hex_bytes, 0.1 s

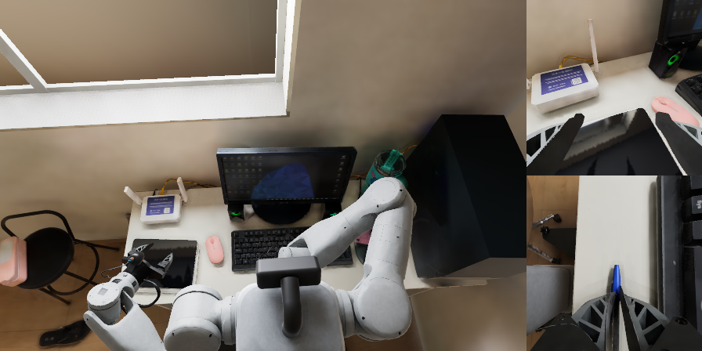R 15 1159 197, -29 95 -7, -5 6 100, 10. L -361 1035 283, 29 58 76, 94 -4 -34, 82. Camera 1176, -1 88 48, 100 1 0

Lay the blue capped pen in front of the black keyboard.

7FB7FF7F8800800800B01800800800800800800000
